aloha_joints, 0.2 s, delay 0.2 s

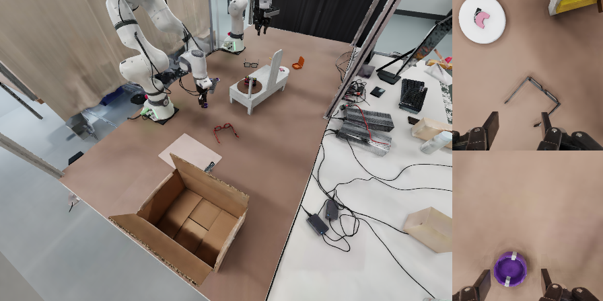R joints -27 -33 96 -168 76 147 -25, 198 -328 28, 0 -2 -100, 36 -93 2, 62. L joints 7 -39 -37 -151 -24 115 17, 308 337 270, -1 0 -100, -48 -88 0, 52. Camera 853 -1111 864, -31 50 -81, 86 51 -2
[0.114, -0.688, -0.642, -2.634, -0.412, 2.008, 0.292, 0.59, -0.465, -0.577, 1.674, -2.941, 1.329, 2.562, -0.429, 0.70]

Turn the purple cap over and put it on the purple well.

[0.114, -0.688, -0.642, -2.635, -0.412, 2.008, 0.292, 0.59, -0.450, -0.578, 1.644, -2.933, 1.338, 2.548, -0.436, 0.70]
